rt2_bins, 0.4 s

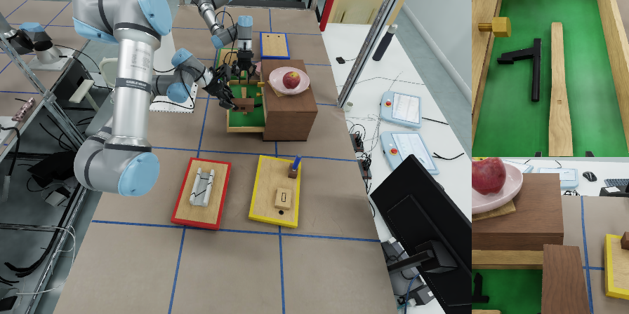R 380 -319 253, 66 5 -75, 7 -100 0, 43. L 411 18 117, 2 -45 -89, -100 -6 0, 46. Camera 415 -1131 1006, -2 57 -82, 100 5 1

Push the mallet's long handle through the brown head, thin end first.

0 128 128 128 128 128 128 249 128 125 123 128 128 128 122
